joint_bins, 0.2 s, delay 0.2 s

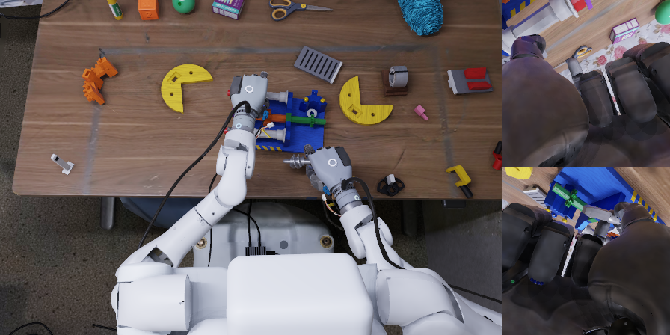R joints -92 -56 -25 -146 -69 -33 8, 358 -105 106, 38 12 -92, -93 5 -37, 12, tips -53 -158 226, -52 -176 226, -25 -142 130, -7 -151 124, 12 -154 121. L joints 51 21 45 -116 87 37 -24, 553 8 127, 42 -7 -90, 90 17 41, 34, tips -55 143 227, -55 187 227, -20 146 129, -1 148 123, 18 153 118. Camera -14 54 1279, 29 -1 -96, -2 -100 0

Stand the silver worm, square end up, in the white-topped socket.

140 115 131 132 124 142 133 0 128 128 128 128 128 128 128 128 128 128 128 128 128 128 128 128 128 128 128 128 128 128 99 128 128 128 128 128 128 128 128 128 128 128 128 128 128 128
